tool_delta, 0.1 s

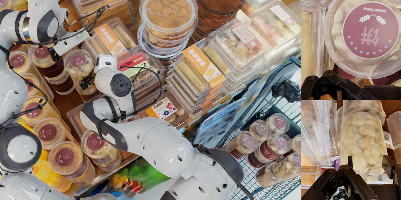R -249 944 545, -48 71 52, -74 0 -68, 52. L -334 949 633, 6 100 -6, -74 0 -68, 88. Camera 1238, 0 91 41, 100 0 0

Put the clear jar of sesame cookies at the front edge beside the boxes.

R495499512500499500501 L506500503500500500500
